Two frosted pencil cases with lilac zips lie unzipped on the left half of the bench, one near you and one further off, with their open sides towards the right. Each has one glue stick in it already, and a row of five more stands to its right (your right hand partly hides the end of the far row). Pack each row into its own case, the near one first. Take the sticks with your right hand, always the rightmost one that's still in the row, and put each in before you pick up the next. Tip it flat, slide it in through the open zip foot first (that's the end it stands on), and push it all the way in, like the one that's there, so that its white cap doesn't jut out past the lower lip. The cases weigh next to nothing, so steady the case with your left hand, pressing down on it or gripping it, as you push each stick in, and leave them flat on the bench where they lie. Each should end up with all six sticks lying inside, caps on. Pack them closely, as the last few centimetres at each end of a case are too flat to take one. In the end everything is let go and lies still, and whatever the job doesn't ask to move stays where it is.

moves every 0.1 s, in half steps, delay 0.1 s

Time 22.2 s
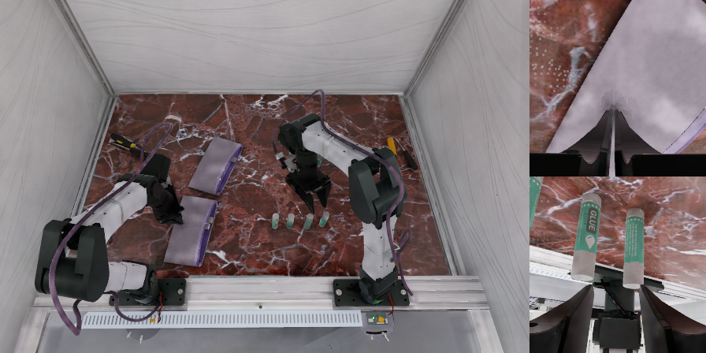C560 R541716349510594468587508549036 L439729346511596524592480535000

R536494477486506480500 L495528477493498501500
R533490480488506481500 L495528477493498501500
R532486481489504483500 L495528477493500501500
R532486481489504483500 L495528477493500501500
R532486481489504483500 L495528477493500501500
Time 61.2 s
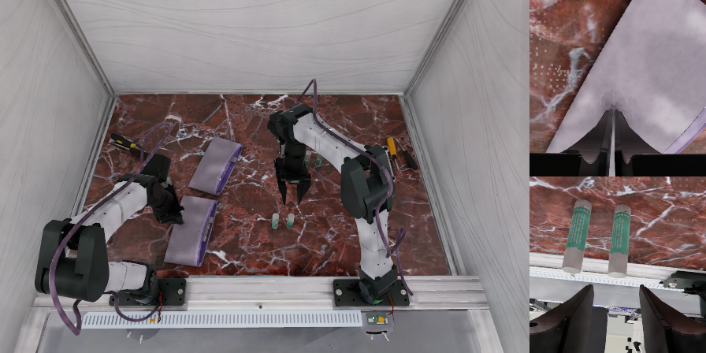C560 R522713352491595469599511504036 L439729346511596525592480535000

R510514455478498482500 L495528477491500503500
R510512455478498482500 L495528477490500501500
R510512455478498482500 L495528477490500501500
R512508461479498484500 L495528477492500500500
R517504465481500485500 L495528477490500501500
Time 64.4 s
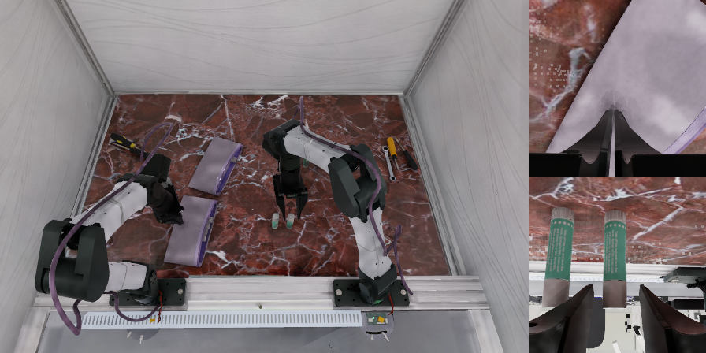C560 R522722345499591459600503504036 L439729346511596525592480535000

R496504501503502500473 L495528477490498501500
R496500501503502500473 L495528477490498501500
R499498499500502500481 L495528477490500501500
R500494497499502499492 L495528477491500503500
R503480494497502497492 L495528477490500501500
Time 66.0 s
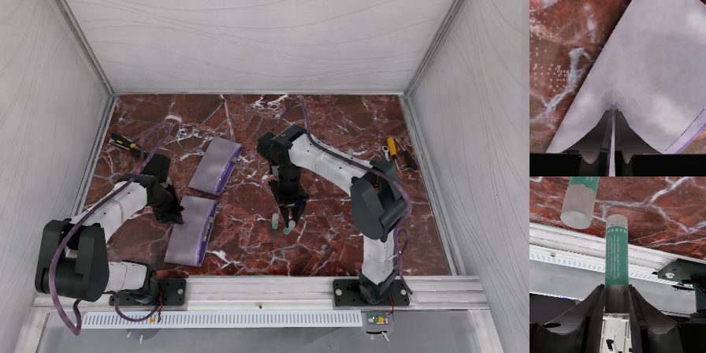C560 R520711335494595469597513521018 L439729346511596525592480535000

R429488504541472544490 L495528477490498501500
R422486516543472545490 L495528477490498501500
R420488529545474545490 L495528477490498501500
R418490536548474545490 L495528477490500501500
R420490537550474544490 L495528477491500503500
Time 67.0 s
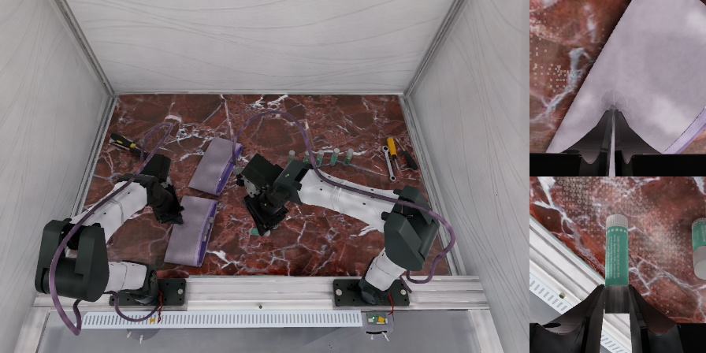C560 R499713332459591501571531563018 L439729346511596525592480535000

R420488520552476547490 L495528477490498501500
R417486517552476550490 L495528477490498501500
R415484517552476550490 L495528477491500503500
R412484517554474551490 L495528477491500503500
R412482520554474554490 L495528477490500501500
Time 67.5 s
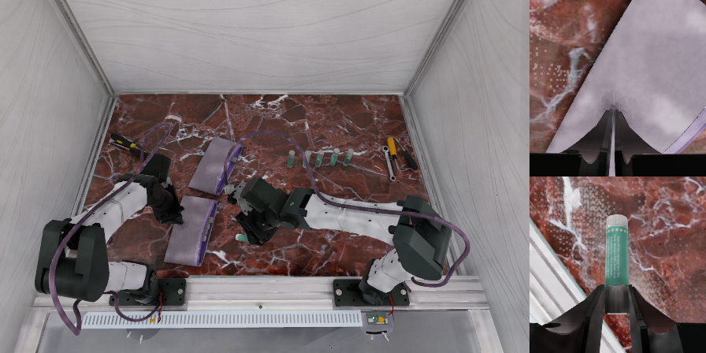C560 R491719328443582510553527580018 L439729346511596525592480535000

R410482521552472555490 L495528477492500500500
R413480522551472557490 L495528477490500501500
R415476520551472557490 L495528477490498501500
R422480513547474552490 L495528477490498501500
R432486507541476546490 L495528477490500501500
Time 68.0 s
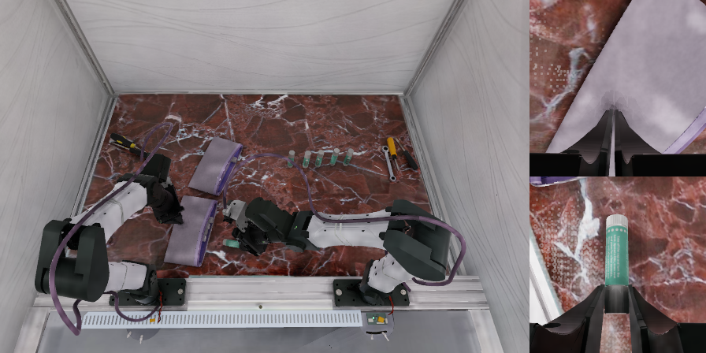C560 R484725327427567514533517593018 L439729346511596525592480535000

R442480508531484539490 L495528477490500501500
R450474508526486536490 L495528477491500503500
R453470509520488533490 L495528477490498501500
R457474504519488529490 L495528477490498501500
R463480499515488524490 L495528477490500501500
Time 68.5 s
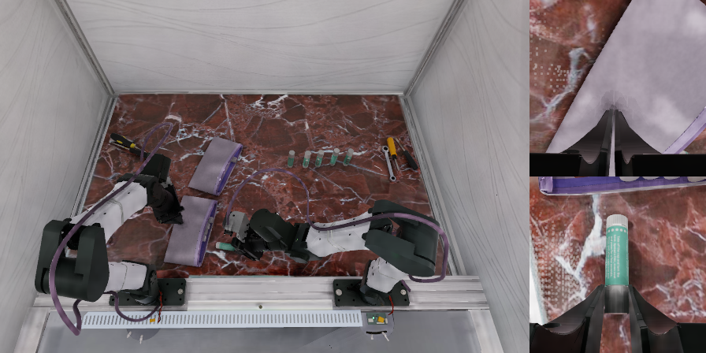C560 R479729326419557514522508597018 L439729346511596525592480535000

R466482496512490522490 L495528477491500503500
R470480498511490520490 L495528477491500503500
R473482498509492519490 L495528477490500501500
R477486497508492517490 L495528477492500500500
R479488498507494516490 L495528477490500501500
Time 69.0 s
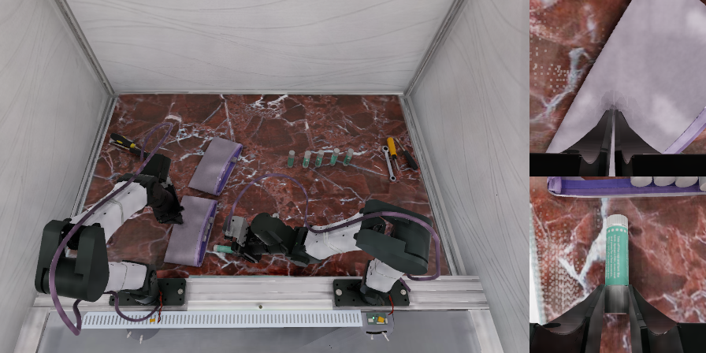C560 R478731325416553512518506598018 L439729346511596525592480535000

R480486499505494514490 L495528477490498501500
R482486501504496513490 L495528477490498501500
R483484500504496510490 L495528477490498501500
R484486501504498510490 L495528477490500501500
R484486501504498510490 L495528477490500501500
R484486501504498510490 L495528477490500501500
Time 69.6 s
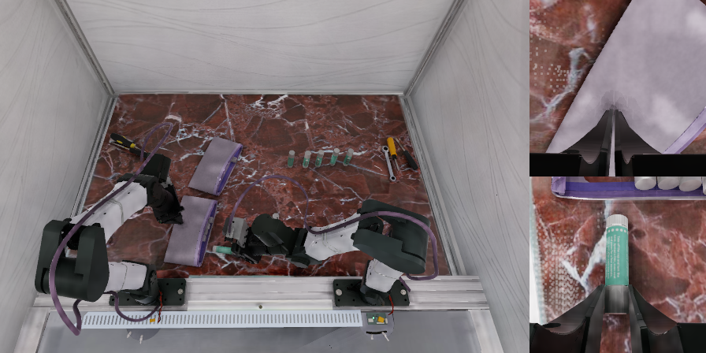C560 R477731324415552511516505599018 L439729346511596525592480535000

R486484502504498510490 L495528477490500501500
R489486503503498509490 L495528477492498500500
R491486503503500506490 L495528477490498501500
R494492503 L495528477490498501500
R500496503 L495528477491500503500
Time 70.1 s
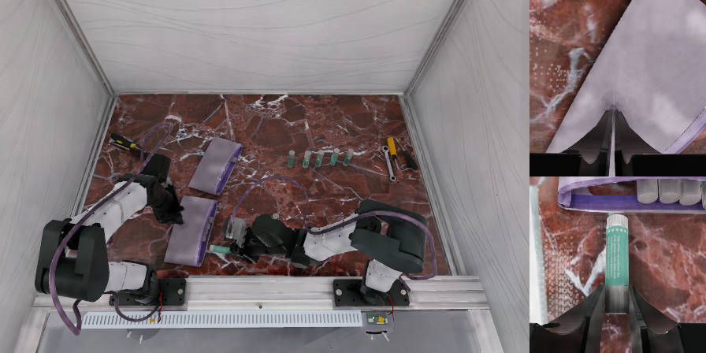C560 R476729324413548511515504599018 L439729346511596525592480535000

L495528477490500501500
L495528477490500501500
L495528477490500501500
L495528477490500501500
L495528477490498501500
L495528477490498501500
R488482511500506506490 L495528477490498501500
R475468521500514511490 L495528477490500501500
R466468519500512511490 L495528477491500503500
R456466517501508513490 L495528477490500501500
R443478515501504510490 L495528477490500501500
R440496512500502508490 L495528477490500501500
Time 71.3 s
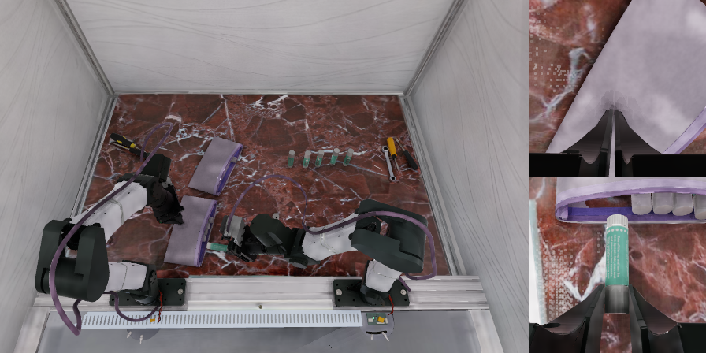C560 R473727325412546513517504598018 L439729346512596525592480535000

R440504518497502508490 L495528477490500501500
R441500522495500510490 L495528477490498501500
R440488529497502514490 L495528477490498501500
R437480532498502516490 L495528477490498501500
R443480527498502516490 L495528477491500503500
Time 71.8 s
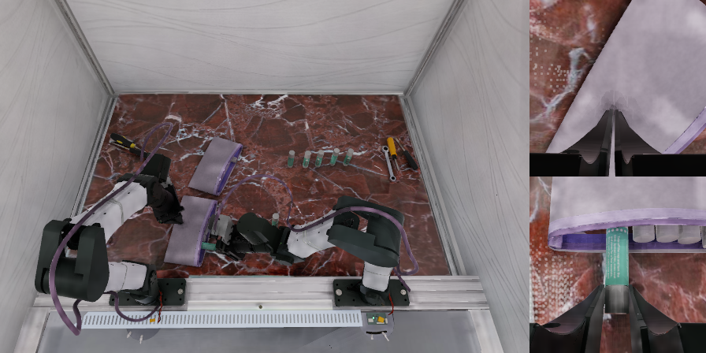C560 R465730327412546513516504599018 L439729346512596525592480535000

R450484523498500513490 L495528477490500501500
R460486516497500511490 L495528477490500501500
R466486513497500511490 L495528477490500501500
R481474509497500511517 L495528477490500501500
R491462508498502513517 L495528477490498501500
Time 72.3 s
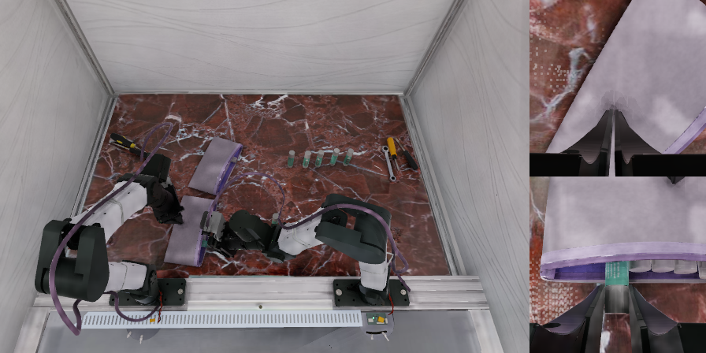C560 R459730329411543513516505599019 L439729346512596525592480535000

R504464504498502513515 L495528477490498501500
R516466502500502514500 L495528477490498501500
R533472500500502511500 L495528477490500501500
R542480498498502510500 L495528477490500501500
R538482500497504508500 L495528477490500501500
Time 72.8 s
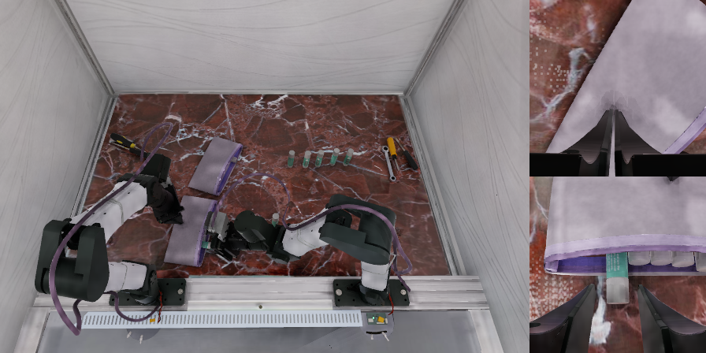C560 R463729329410541513516505599034 L439729346512596525592480535000

R530482502498504507500 L495528477490500501500
R504494504498504504472 L495528477490498501500
R483508508500506500472 L495528477490498501500
R470516509499506499482 L495528477490498501500
R459522509497504494500 L495528477490500501500
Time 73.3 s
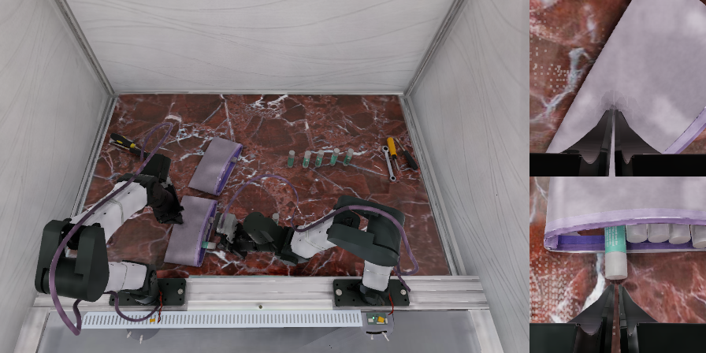C560 R467730328410542514517505598003 L439729346512596525592480535000

R447512511 L495528477491500503500
R443500513 L495528477490500501500
R449498513499504501500 L495528477490500501500
R459502512 L495528477490500501500
R471508508 L495526477490498501500
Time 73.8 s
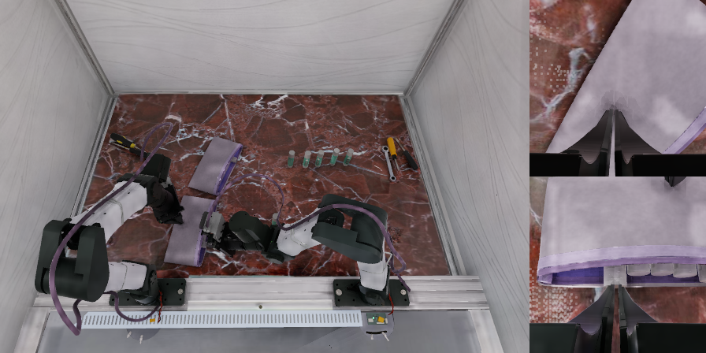C560 R458731330410542514517504598003 L439729346512596525592480535000

R479506506 L495528477490498501500
R507496510494508497500 L495528477490498501500
R534486512493510496500 L495528477490500501500
R552486511482518484500 L495528477490500501500
R563482506472526477500 L495528477491500503500
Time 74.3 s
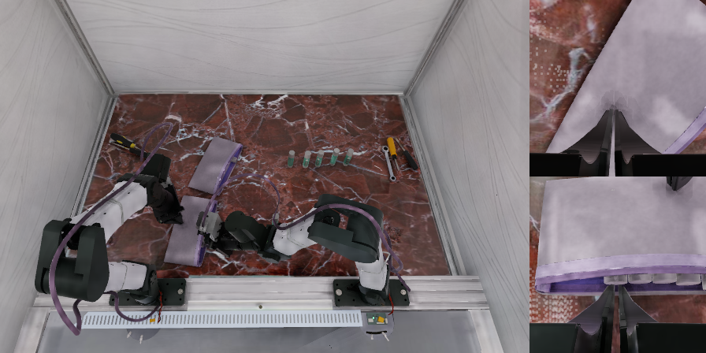C560 R458732330411544514518505598003 L439729346512596525592480535000

R562472510466534469500 L495528477490500501500
R563474512461538465500 L495528477490500501500
R558472512456538462500 L495528477490500501500
R553464513456536462500 L495528477490498501500
R556464510456536462500 L495528477490498501500
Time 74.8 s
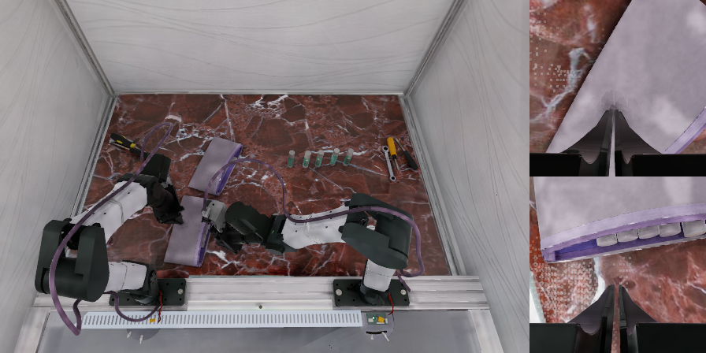C560 R467726330422560517534518593003 L439729346512596525592480535000

R561468506456534462500 L495528477490498501500
R566474503454534460533 L495528477490500501500
R568474502453532462533 L495528477491500503500
R568474499453532462524 L495528477491500503500
R568478496453530462500 L495528477490500501500
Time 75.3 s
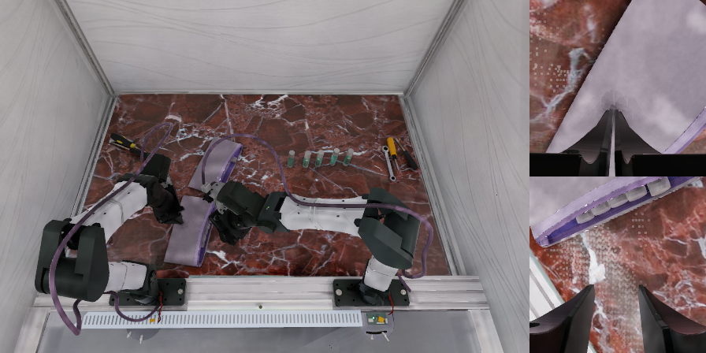C560 R474719333438577515554528579035 L439729346512596525592480535000

R574482494452530460500 L495528477490500501500
R579486494450532456500 L495528477490500501500
R586486495448532450500 L495528477490498501500
R589480493448530448500 L495528477490498501500
R592470490449526446500 L495528477490498501500
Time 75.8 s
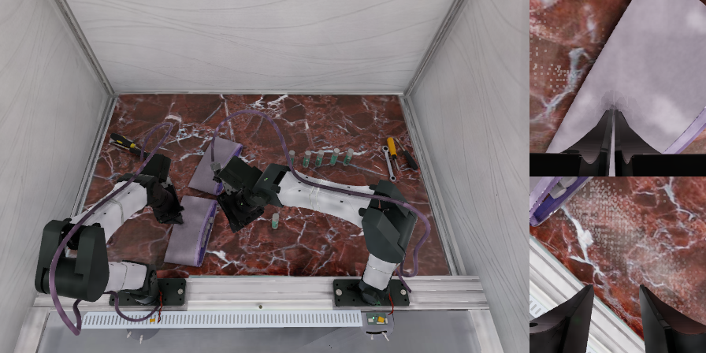C560 R484712337455589507572532561036 L439729346512596525592480535000

R597460486449524443500 L495528477491500503500
R598452487449522443500 L495528477491500503500
R597448489449522443500 L494528476490500501500
R586458495449526449500 L495528477490500501500
R575468501450528453500 L495528477490500501500
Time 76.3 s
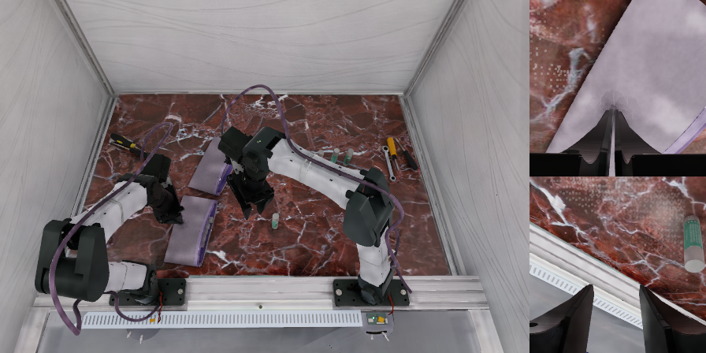C560 R494703341477597492586524545036 L439729346512596525592480535000

R562500507456536465500 L495528477490498501500
R551524513461544473500 L495528477490498501500
R552542506461550476500 L495528477490498501500
R551546501462550478500 L495528477490500501500
R543544490465538478500 L495528477490500501500
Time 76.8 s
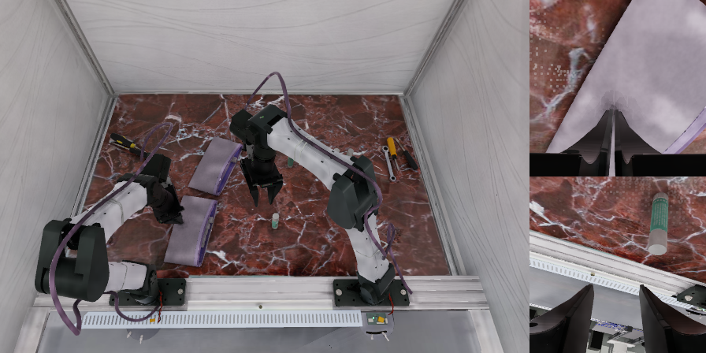C560 R502704348486597480596518522036 L439729346512596525592480535000

R534542484467534479500 L494528476490500501500
R529536481471530481500 L495528477490500501500
R529532478471528481500 L495528477490498501500
R527528480474524484500 L495528477490498501500
R526526481475522485500 L495528477490498501500
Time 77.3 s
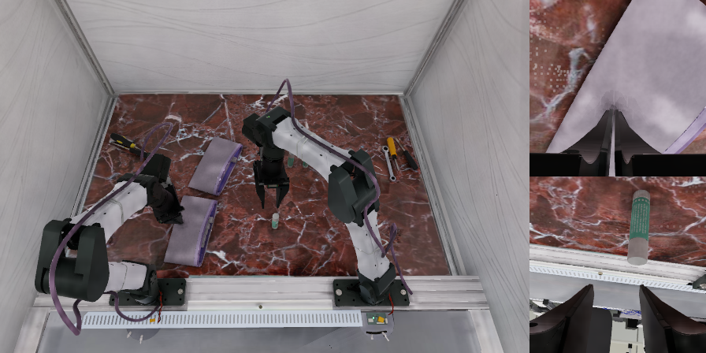C560 R507710349489595472599513504036 L439729346512596525592480535000

R523524475475518485500 L495528477490500501500
R521522472475516485500 L495528477490500501500
R518522472476514484500 L495528477491500503500
R521524472475514482500 L495528477490500501500
R519520474476512484500 L495528477490500501500
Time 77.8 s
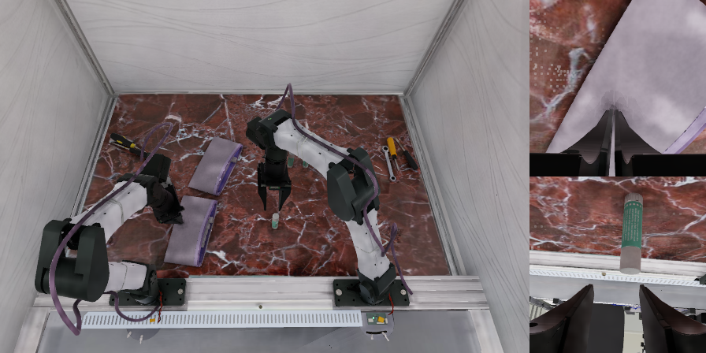C560 R508713348490594468599510497036 L439729346512596525592480535000

R519514476479510487500 L495528477490500501500
R519508476481510488500 L495528477490498501500
R518504478482508490500 L495528477490498501500
R518504478482508490500 L495528477490498501500
R518502478482508490500 L495528477490500501500
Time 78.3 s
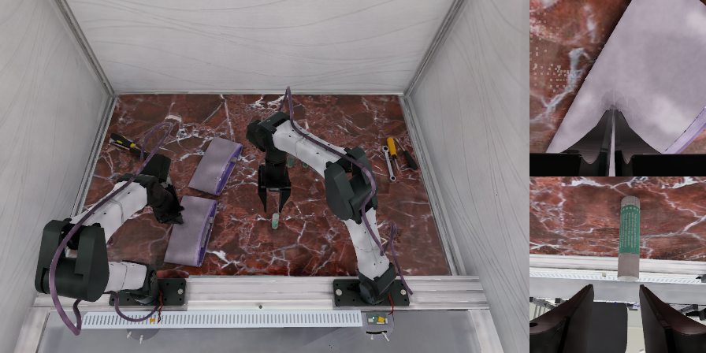C560 R509715347491594466600507495036 L439729346512596525592480535000

R518502478482508490500 L494528476490500501500
R515502481485506490500 L495528477490500501500
R510498485490502493500 L495528477490500501500
R505496490 L495528477490498501500
R502496496 L495528477490498501500
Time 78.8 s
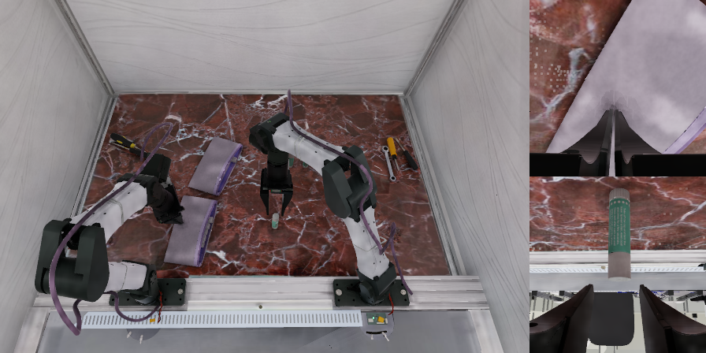C560 R511716345494591459600502491036 L439729346512596525592480535000

L495528477490498501500
L495528477490500501500
L495528477490500501500
L494528476490500501500
L495528477490500501500
L495528477490498501500
L495528477490498501500
L495528477490498501500
L495528477490500501500
L495528477491500503500
R496514507504500504500 L495528477490500501500
R493528510505500506500 L495528477490500501500
R493536507505500506500 L494528476490500501500
R497540503 L495528477490500501500
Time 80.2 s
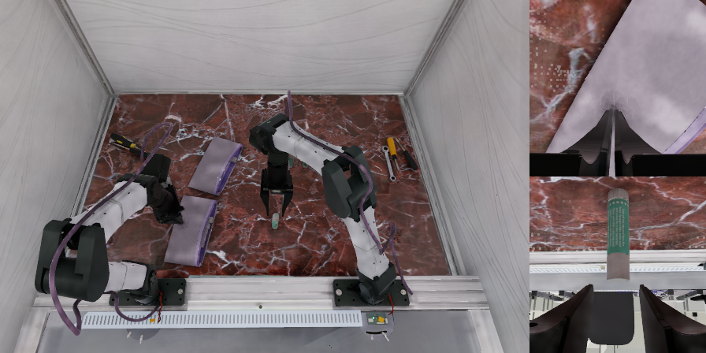C560 R511717345494591459600502491036 L439729346512596525592480535000

R497534500 L495528477490498501500
R499526499 L495528477490498501500
R499518499501500501500 L495528477490498501500
R499512499 L495528477491500503500
R500506500501500501473 L495528477490500501500
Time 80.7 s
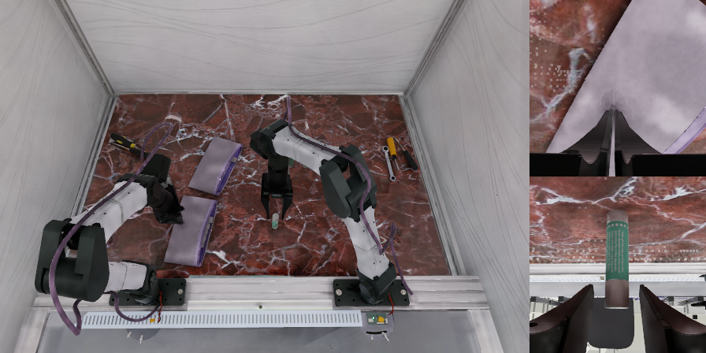C560 R511722345494591460600503491036 L439729346512596525592480535000

R500506500500502500473 L495528477490500501500
R503502497500502500481 L494528476490500501500
R503500494499500499492 L495528477490500501500
R504486493497500497492 L495528477490498501500
R507472493496500496492 L495528477490498501500
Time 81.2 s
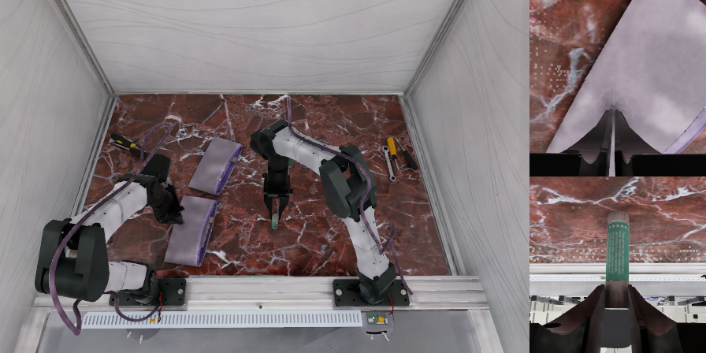C560 R511722344493591460600503491018 L439729346512596525592480535000

R507456496497500497490 L495528477490498501500
R503442500500498497490 L495528477490500501500
R490440507513490507490 L495528477490500501500
R483444508522484515490 L495528477491500503500
R480452502531476521490 L495528477490500501500
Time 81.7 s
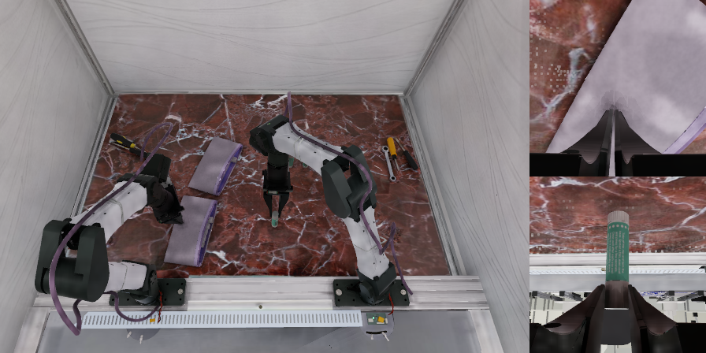C560 R511718345493591459600503491018 L439729346512596525592480535000

R475450499540468531490 L495528477490498501500
R469452496547464535490 L495528477490500501500
R468458495548464537490 L495526477490500501500
R463470496550464535490 L495528477491500503500
R459476497550464535490 L495528477490498501500
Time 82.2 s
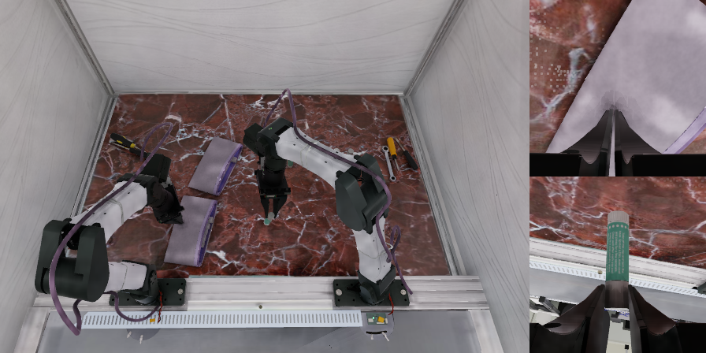C560 R506712342484595474598519509018 L439729346512596525592480535000

R455480496550464535490 L494528476490498501500
R451478497551464537490 L495528477490500501500
R448478500553466538490 L494528476490500501500
R446478501553466538490 L494528476490500501500
R443480504553468538490 L495528477490500501500
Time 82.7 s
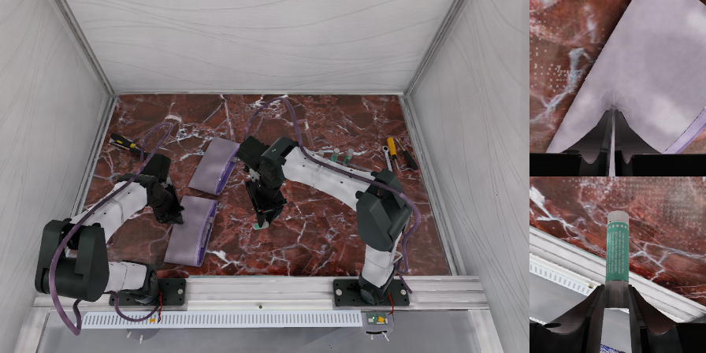C560 R501711336472595489589530534018 L439729346512596525592480535000

R440480504551468540490 L495528477490498501500
R438484504551470540490 L495528477490498501500
R435482504553470541490 L495528477490498501500
R432482504554470543490 L495528477490500501500
R429480504557472545490 L494528476490500501500
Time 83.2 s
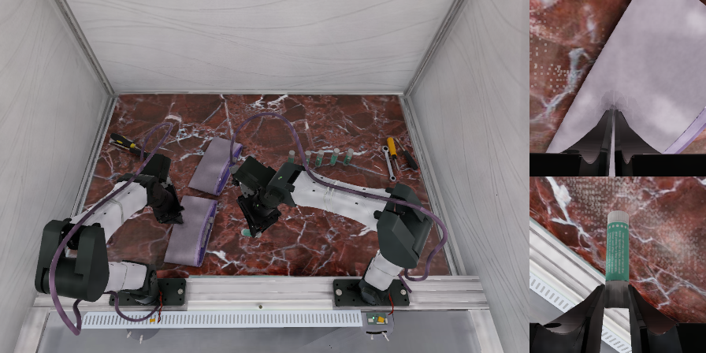C560 R494714330458591502575534557018 L439729346512596525592480535000

R428480505558472547490 L495528477490500501500
R425478505559472548490 L495528477490500501500
R421478509559472548490 L495528477490498501500
R419476510559472551490 L495528477490498501500
R419478513557470551490 L495528477490498501500
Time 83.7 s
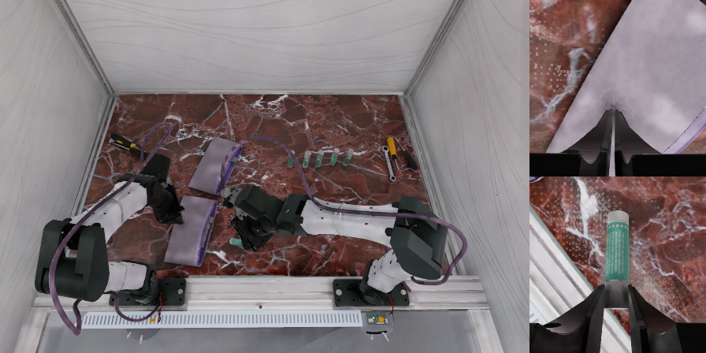C560 R488720325442581511556529577018 L439729346512596525592480535000

R419478516555468553490 L494528476490500501500
R420474515554468554490 L494528476490500501500
R422474513554468554490 L494528476490500501500
R432478507548470551490 L495528477490498501500
R439484503544472547490 L495528477490498501500
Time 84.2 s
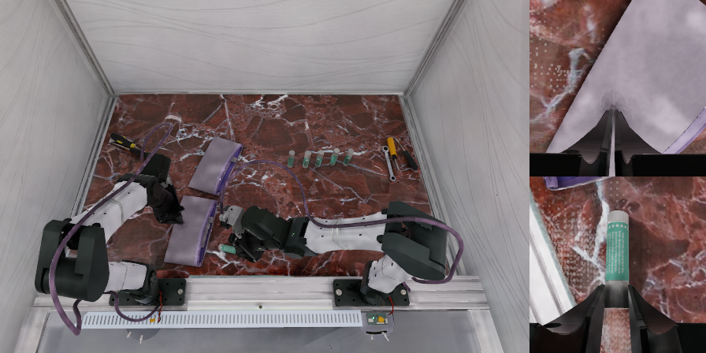C560 R481726323427566514535519592018 L439729346512596525592480535000

R446474504534480539490 L495528477490498501500
R452470501529482533490 L495528477490500501500
R458468499523484530490 L494528476490500501500
R465476498519486526490 L494528476490500501500
R469480493516486523490 L495528477490500501500
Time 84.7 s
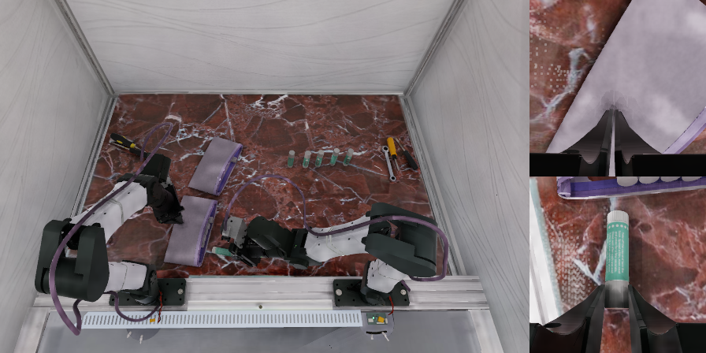C560 R478729322418556514523509597018 L439729346512596525592480535000

R469480493515488522490 L495528477490498501500
R472478494514488520490 L495528477490498501500
R476482492511490517490 L495528477490498501500
R482486492508490514490 L494528476490500501500
R482486492507492513490 L494528476490500501500
